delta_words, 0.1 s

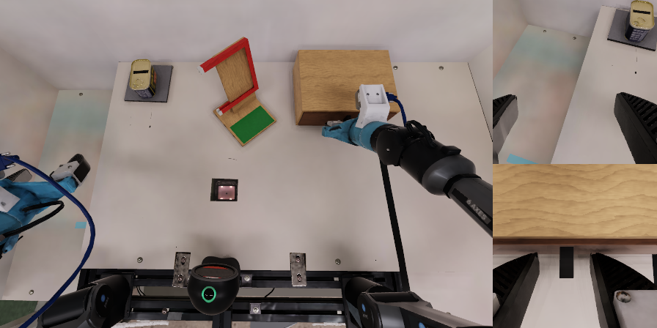R 256 545 263, 0 83 55, 100 -1 1, 48. L -391 428 115, -22 65 73, 96 0 29, 93. Camera 585, -1 96 28, 100 1 0

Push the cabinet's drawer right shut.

R right 2 up 8 away 6 tipaway 1 cw 1 open 1 L right 0 open 1
